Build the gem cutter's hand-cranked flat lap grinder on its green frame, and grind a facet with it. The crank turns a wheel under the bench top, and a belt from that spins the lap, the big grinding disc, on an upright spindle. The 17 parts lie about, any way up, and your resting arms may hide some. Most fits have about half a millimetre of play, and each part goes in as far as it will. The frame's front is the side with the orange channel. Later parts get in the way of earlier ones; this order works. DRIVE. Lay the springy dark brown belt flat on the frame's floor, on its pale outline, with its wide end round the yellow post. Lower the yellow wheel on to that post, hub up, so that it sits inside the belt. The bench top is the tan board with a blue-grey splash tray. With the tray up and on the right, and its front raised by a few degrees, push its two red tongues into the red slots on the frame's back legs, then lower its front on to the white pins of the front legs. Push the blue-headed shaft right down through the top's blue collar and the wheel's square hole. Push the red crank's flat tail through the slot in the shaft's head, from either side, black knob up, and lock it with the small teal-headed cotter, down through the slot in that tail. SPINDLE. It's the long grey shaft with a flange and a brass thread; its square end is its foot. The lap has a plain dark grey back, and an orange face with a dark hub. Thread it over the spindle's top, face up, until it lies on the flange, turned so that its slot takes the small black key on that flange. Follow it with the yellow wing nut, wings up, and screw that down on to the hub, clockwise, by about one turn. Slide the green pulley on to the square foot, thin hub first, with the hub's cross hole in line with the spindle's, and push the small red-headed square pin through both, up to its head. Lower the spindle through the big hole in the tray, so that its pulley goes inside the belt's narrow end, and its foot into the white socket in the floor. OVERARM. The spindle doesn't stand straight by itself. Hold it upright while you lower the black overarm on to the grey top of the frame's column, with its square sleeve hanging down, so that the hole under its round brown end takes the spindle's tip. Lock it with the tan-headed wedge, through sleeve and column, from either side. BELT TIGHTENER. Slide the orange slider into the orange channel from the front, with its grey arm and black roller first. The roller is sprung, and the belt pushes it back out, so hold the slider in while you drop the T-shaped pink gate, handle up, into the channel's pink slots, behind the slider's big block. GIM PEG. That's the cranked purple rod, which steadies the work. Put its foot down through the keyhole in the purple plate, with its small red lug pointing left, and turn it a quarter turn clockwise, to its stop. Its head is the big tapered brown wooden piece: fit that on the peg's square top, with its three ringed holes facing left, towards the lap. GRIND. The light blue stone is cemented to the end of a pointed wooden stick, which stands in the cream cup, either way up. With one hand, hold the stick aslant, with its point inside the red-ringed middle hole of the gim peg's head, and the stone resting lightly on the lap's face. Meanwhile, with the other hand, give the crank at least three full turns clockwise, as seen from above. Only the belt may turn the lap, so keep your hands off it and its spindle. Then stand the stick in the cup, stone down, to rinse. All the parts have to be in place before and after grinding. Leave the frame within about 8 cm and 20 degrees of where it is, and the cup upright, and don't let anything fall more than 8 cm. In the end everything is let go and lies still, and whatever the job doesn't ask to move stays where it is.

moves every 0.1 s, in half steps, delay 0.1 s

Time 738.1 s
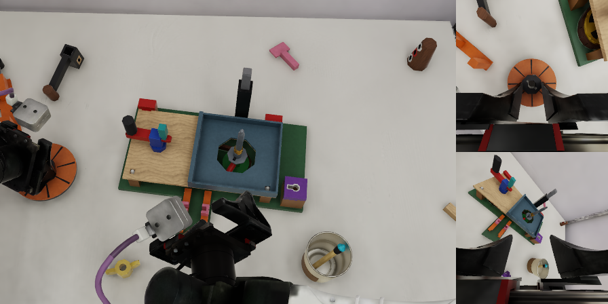C564 R506674317492535593570435530089 L423703348533570564589501454044

L569348515502522501490
L577360503497522501490
L587368496497524501490
L594374493497526501490
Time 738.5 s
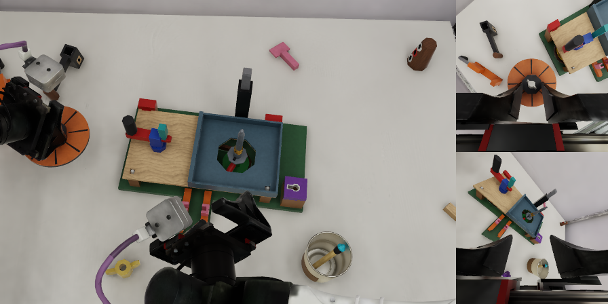C564 R506674317492535593570435530089 L435683353540569560582503443044

L603388494497528501490
L610404494496530502490
L604432495494528501490
L594450493494524501490
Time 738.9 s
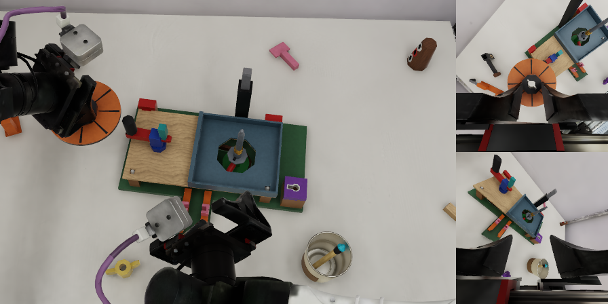C564 R506674317492535593570435531089 L453668354550568553570505429044

L583458495494522501490
L579462497497520501490
L583460502500520500490
L587464500503520499490
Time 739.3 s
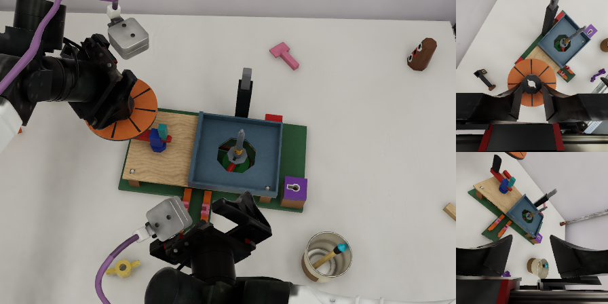C564 R506674317492535593570435531089 L467665354556570544560503420044

L588470498503520499490
L588472498504520498490
L587474500504518498490
L588476498504518498490
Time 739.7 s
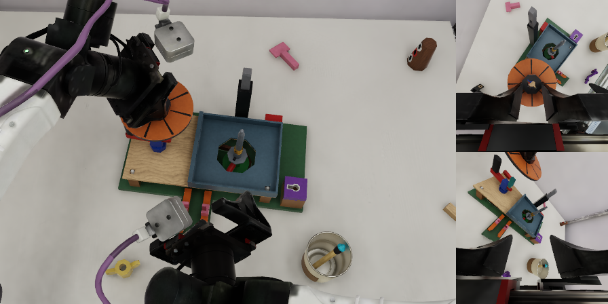C564 R506674317492535593570435531089 L481665354561571537549503413044

L590478495504518498490
L588480491504518498490
L587482488504518498490
L579482486505516496490
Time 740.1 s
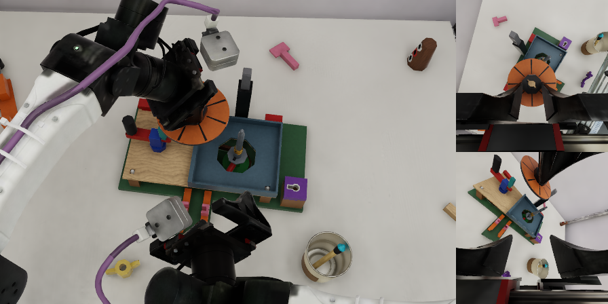C564 R506674317492535593570435531089 L496667353564571529538504408044

L571480487505512496490
L557478490505510496490
L547476498506506494490
L536478500506504494490
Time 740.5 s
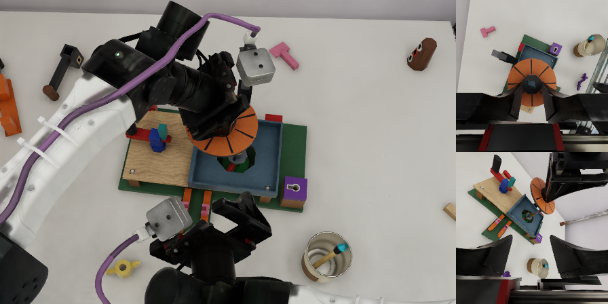C564 R506674317492535593570435531089 L505669349566571524531503405044

L528480502506502494490
L526478505507502493490
L524480507507502493490
L524482507507502493490
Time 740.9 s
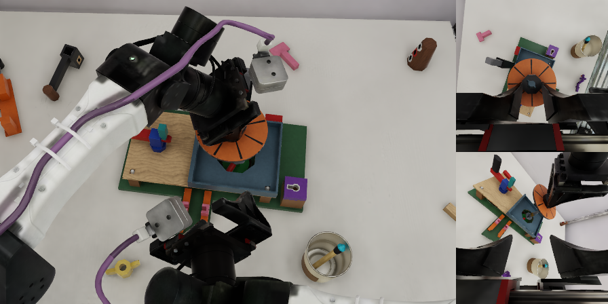C564 R506674317492535593570435531089 L509670348566572522527504404044

L523484506504502493490
L523488506504502493490
L518488505504500493490
L514484507504500493490
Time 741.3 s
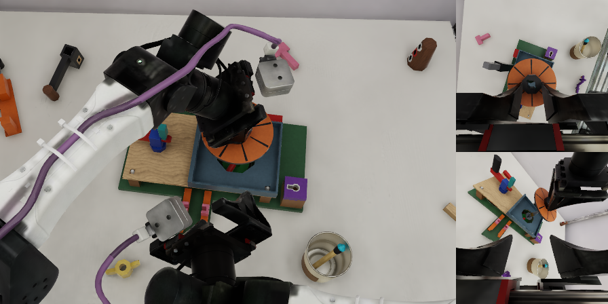C564 R506674317492535593570435531089 L511671347567571521526504404044

L512482508504500493490
L507480507503498495490
L507480507503498495490
L507480507503498495490
L507482507503498495490
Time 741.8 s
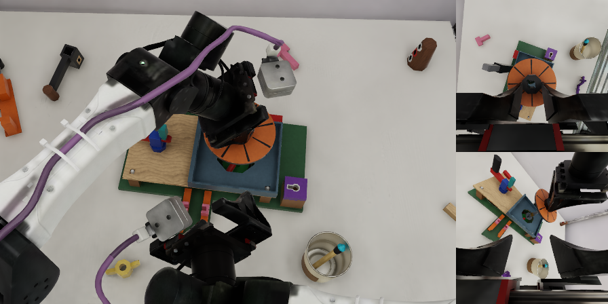C564 R506674317492535593569435531089 L511671347567571521526504403044

L507482507503500495490
L506482506505500496490
L506484506
L503490502
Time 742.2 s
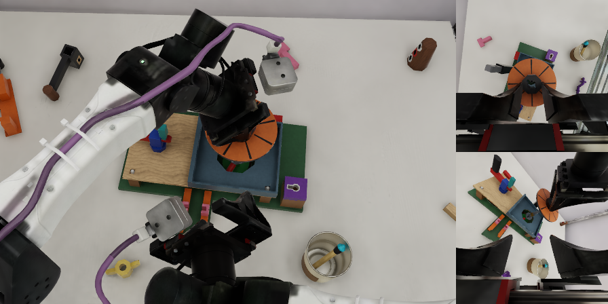C564 R506674317492535593569435531089 L512670348568570522526505404044

L500494500
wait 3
L499506497
L498510496502502501490
L498516496504502501490
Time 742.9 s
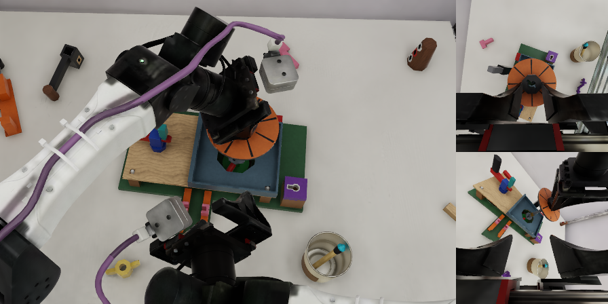C564 R506674317492535593569435531089 L513669349569569523526506404044

L497518493
L494516491
L493502493
L493494496
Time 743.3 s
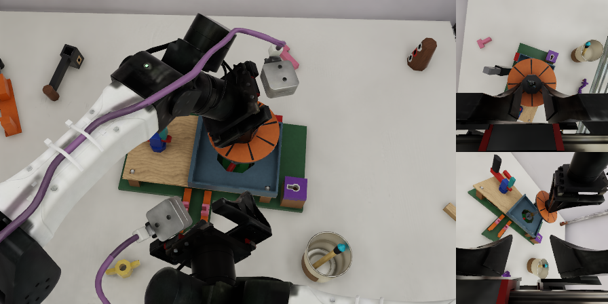C564 R506674317492535593569435531089 L513672349569569522526505404044

L492494494
L490496493
L490494493
L492490494
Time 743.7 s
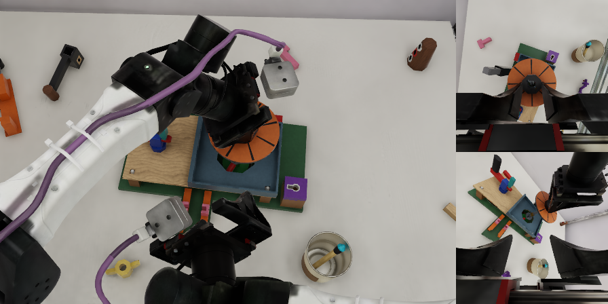C564 R506674317492535593569435531089 L513673348568570522526505404044

L495486497
L497490498
hold
L500506500
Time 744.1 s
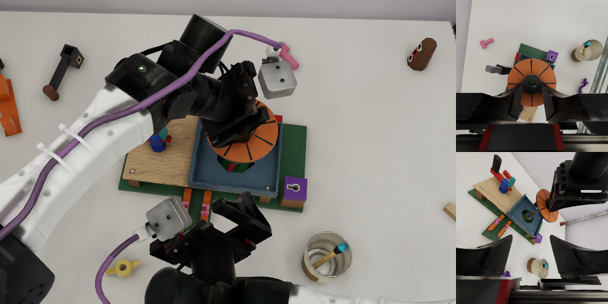C564 R506674317492535593569435531089 L512670348569568524526508404044

L502510501
L502508501
L502506501
L502506501
L502506501
L502506501
L502506501
L502506501
L502506501
L502506501
L502506501
L502506501
L500506500
L502508501
L501510503497498501490
L501516503
L501520503
L501522503
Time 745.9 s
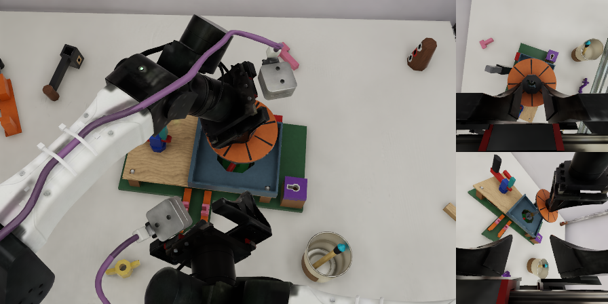C564 R506674317492535593569435531089 L512671348569569524526507404044

L499522504
L498522506
L497518508
L497522508
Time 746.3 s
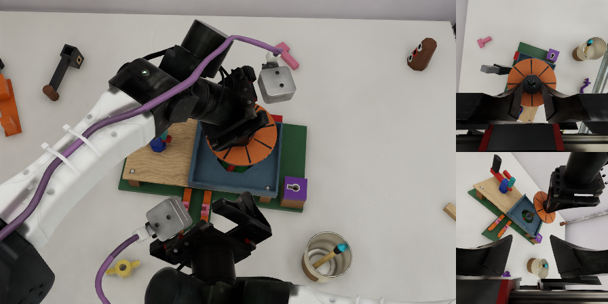C564 R506674317492535593569435531089 L512674348568569523526507404044

L497520508
L498520506
L498520506
L498520506
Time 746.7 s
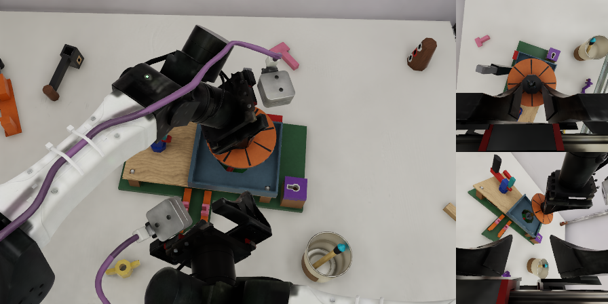C564 R506674317492535593569435531089 L512677348568569523526507404044

L498518506
L498518506
L497520508
L496520507
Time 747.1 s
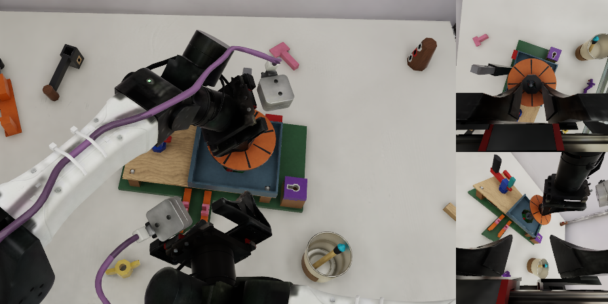C564 R506674317492535593569435531089 L513679348568569523526507404044

L497520505
L498520506
L498518506
L498518506
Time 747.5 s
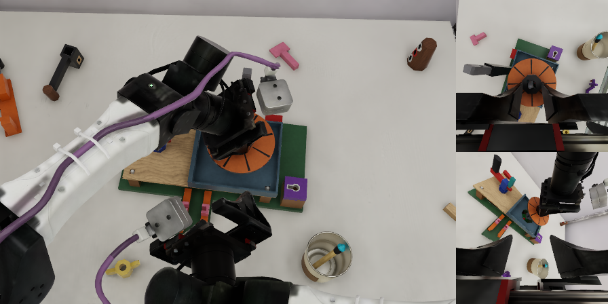C564 R506674317492535593569435531089 L513682348568569523526507404044

L498520506
L497520505
L497522505
L497522505
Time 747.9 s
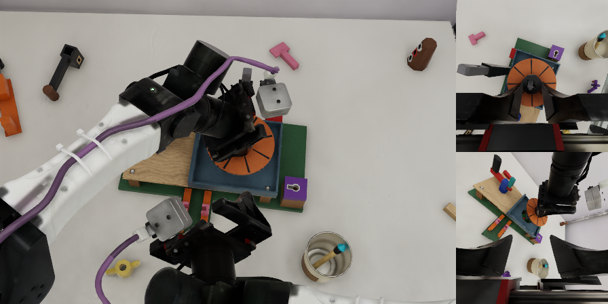C564 R506674317492535593569435531089 L513685348568569523526507404044

L498522506
L498522506
L498524506
L497524505
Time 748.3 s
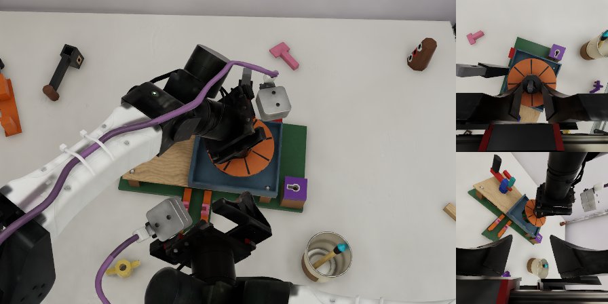C564 R506674317492535593569435531089 L513687349568569523526507404044

L497524505
L497524505
L497522505
L497522505
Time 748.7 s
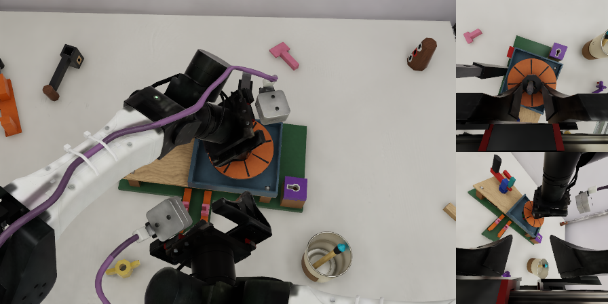C564 R506674317492535593569435531089 L513690349568569523526507404044

L497524505
L495526504
L494532501
L491538499493498503490
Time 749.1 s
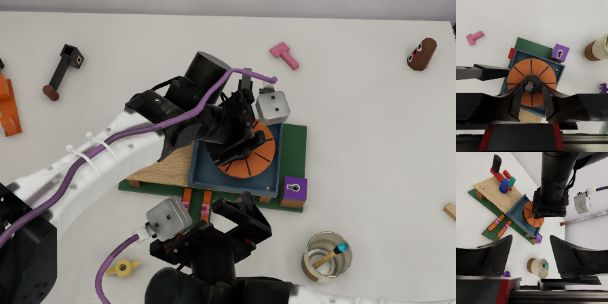C564 R506674317492535593569435531089 L514690350570567525526509404044

L489540498492498504490
L487546494492498504490
L487548494492498504490
L489536498493498503490
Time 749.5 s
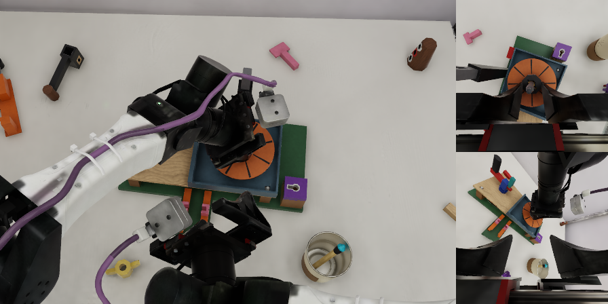C564 R506674317492535593569435531089 L514694349569568524526508404044

L493524503
L497522505
L495522504
L495518504
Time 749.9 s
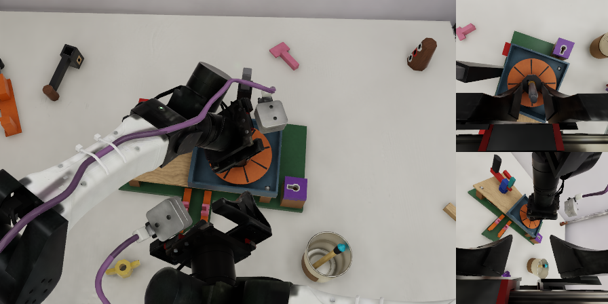C564 R506674317492535593569435531089 L513697349568569524526508404044

L493516503
L493516500
L493516500
L493516500
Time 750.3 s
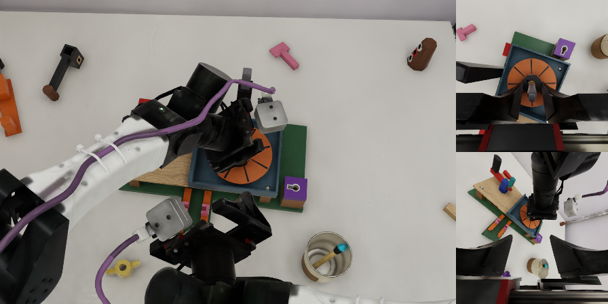C564 R506674317492535593569435531089 L513697350569569524526508404044

L493514500
L495512497
L496512495
L496512492
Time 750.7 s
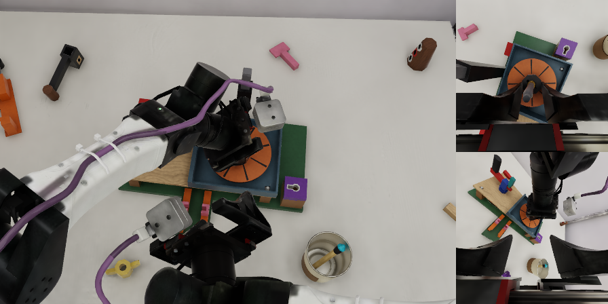C564 R506674317492535593569435531089 L513698350569568525527508404044

L497512493
L500500500500500500490
hold
hold
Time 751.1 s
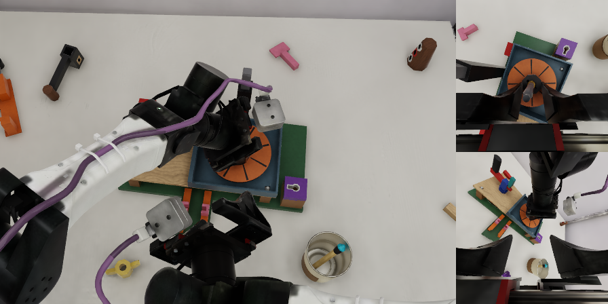C564 R506674317492535593569435531089 L513698350569568525527508404044

hold
L498498496499500502490
L493496493496498502490
L493498493
L494498494
L494498494
L494498494
L494498494
L494498494
L494498494
L494498494
L491500492
L489502491495498504490
L495502497
L493508496
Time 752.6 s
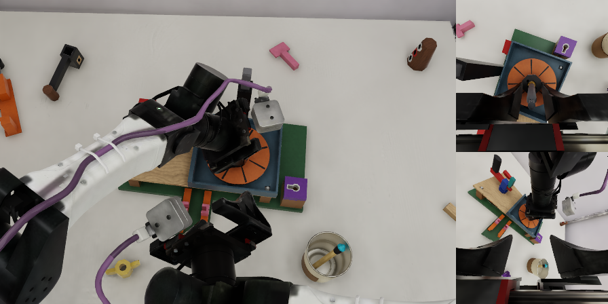C564 R506674317492535593569435531089 L512698350568569524527506404044

L493508496
L493508496
L494508494
L494508494
L494508494
L494508494
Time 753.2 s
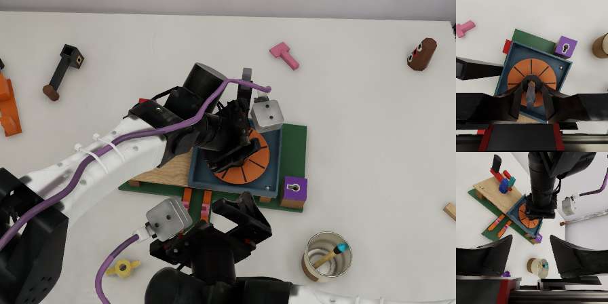C564 R506674317492535593569435531089 L512698350568569524527507404044

L494508494
L494508494
L494508494498498503514
L494508494498498503512
L494508494498498503512
L496506495
L495506497
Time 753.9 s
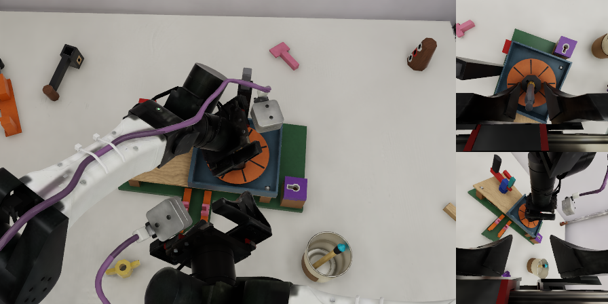C564 R506674317492535593569435531089 L512698350568569524527506404055

L495506497
L495506497
L493504496
L492502494
L492502494
L492502494
L492502494
L492502494
L492502494
L492502494
L493502496
L493502496
R482506502488490492500 L478488490
R465512506479482484500 L465474484
R450522507471472478500 L461446483
R441532506468468476500 L466416487
R453536502471472478500 L482408495506504499500
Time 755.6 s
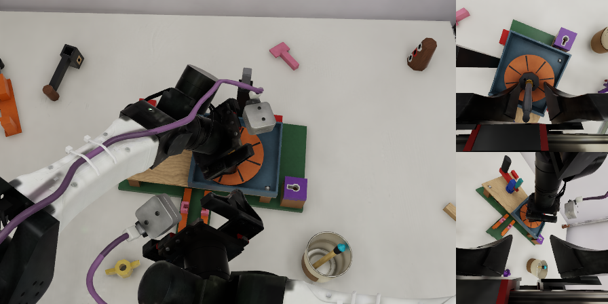C564 R502675318488543590564434540089 L507698347565572522529503404055

R456540497471470478500 L501380503512506493500
R456536494472470481500 L515356510517506489500
R455532496473472482500 L522344514521508487500
R449538497469468482500 L520364513521506487500
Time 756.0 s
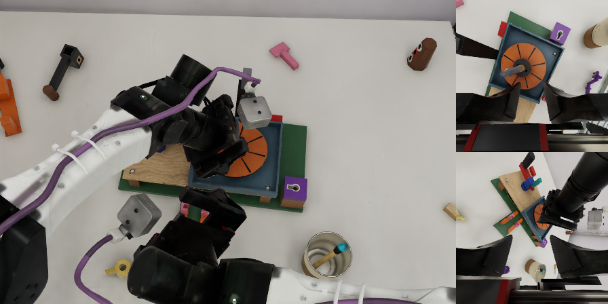C564 R496681318481557580550435557089 L505689345563576519530499405055

R444544494466462479500 L515398510519506489500
R442550490463458480500 L510428507517506489500
R442552486460456481500 L512436511517506489500
R442552478459454482461 L516434516521506487500
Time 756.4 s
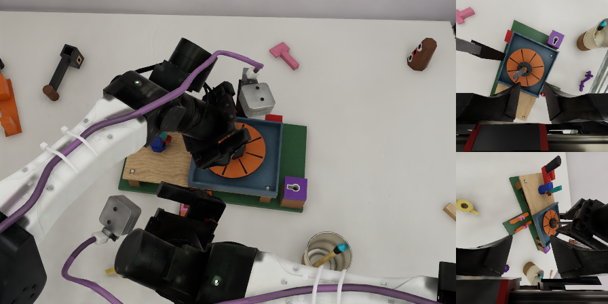C564 R490686318476568569536440571089 L504685345562576519530499405055

R442552476458452484461 L519432518521506487500
R444550472456450487470 L518434519521506487500
R445548471456450490500 L515442517518504488500
R447546467455450492500 L511464509513504492500
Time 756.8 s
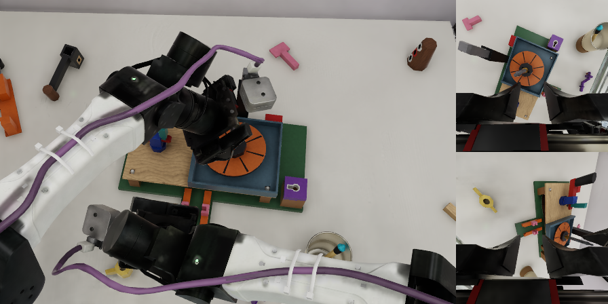C564 R483694315470583547514455588052 L505678347565572523529504404055

R448544463456450494500 L508488503506502494500
R449540461453450498500 L508504503
R451538458454450501500 L506512502
R452534456455450503500 L506514499
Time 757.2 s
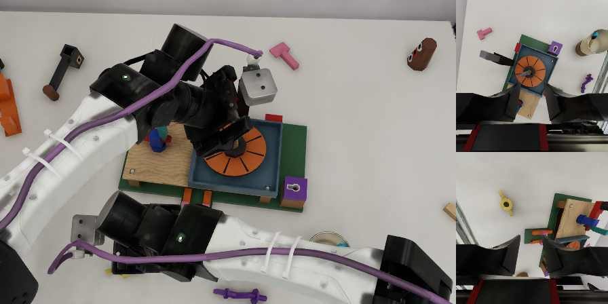C564 R476701312465591524494472596052 L506675348567570525528507404055

R457528457458454506500 L502516497
R463520461462460506500 L501518496
R468516464468468508500 L501518496495500504500
R472512469473474508500 L498518496495500504500
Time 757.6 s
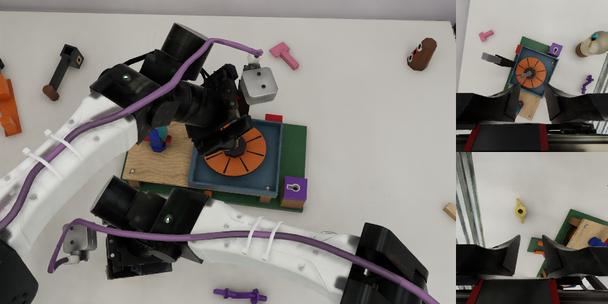C564 R472705308462593503478488597052 L506675348568569525528507404055

R475512473476478508500 L498514496
R473510475478480507500 L497514498
R473510479480482508500 L497514498
R474510481480482508500 L497514498
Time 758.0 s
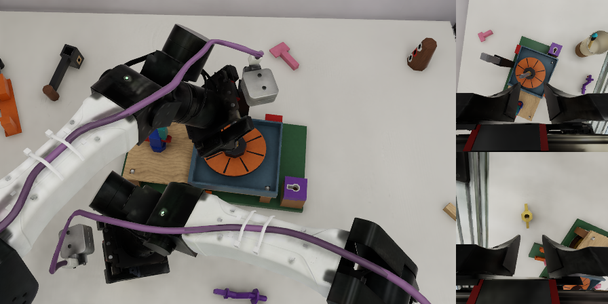C564 R470707306461592494471494596052 L507675348568569525528507404055

R478508483481484507500 L497514498
R483504486487488506500 L498512499
R486500488488492504500 L498510499
R489498488491494503500 L498506499
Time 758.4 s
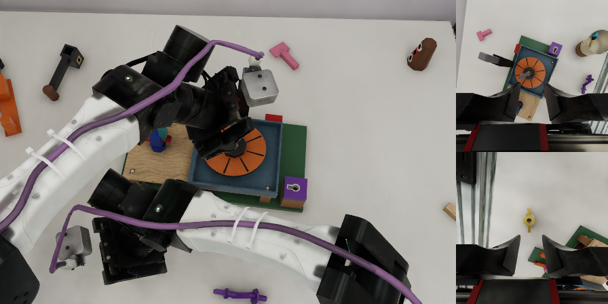C564 R468708305460591489467497594052 L507676348567570525528507404055

R489498491491494503500
R489498491492494504500
R491500492492496504500
R496500495493498503500 L499496502
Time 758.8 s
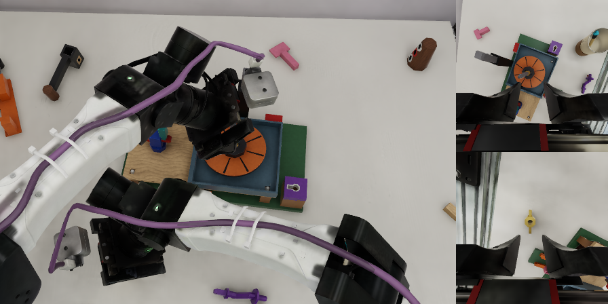C564 R467708303459590485465499594052 L506677347567571524528506404055

L499496502
L499496502
L499496502
L499496502
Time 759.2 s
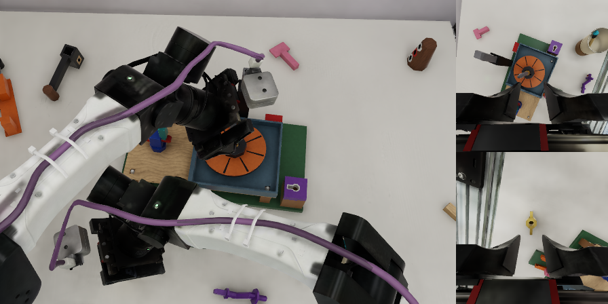C564 R467708303458589483465501594052 L506677347567571524528506404055

L499496502
L499496502
L499496502
L499496502
L500496500
L500496500
L499496502
L499496502
hold
L500496500
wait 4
R489516495
R482528491501500498500
R476536489
R474540492
R469534492
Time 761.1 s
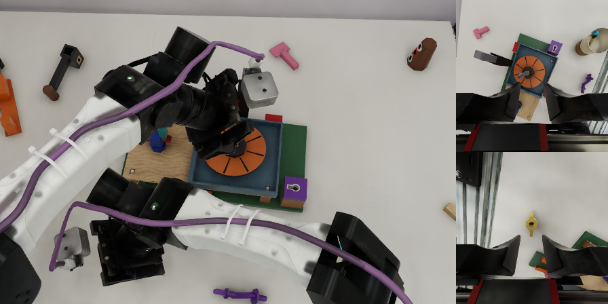C564 R467712303461590482465503594052 L506677347567571524528506404055

R470524494
R472514498504502505500
R474514499504502505500
R475514498504502505500
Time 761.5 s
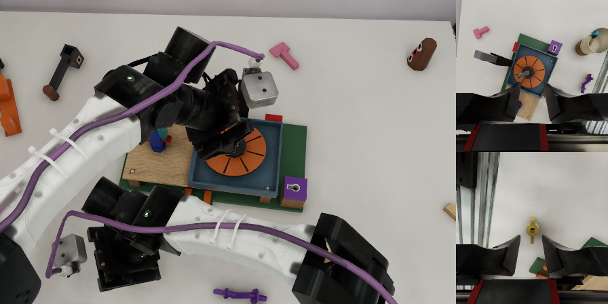C564 R465715302461590482465503593052 L506677347567571524528506404055

R473518497
R474520495
R476518496
R481512497
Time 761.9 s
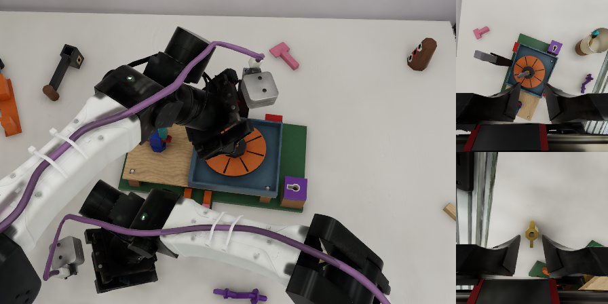C564 R463718301461590483464503593052 L506677347567571524528506404055

R482506498
R484502499
R484502499
R484502499
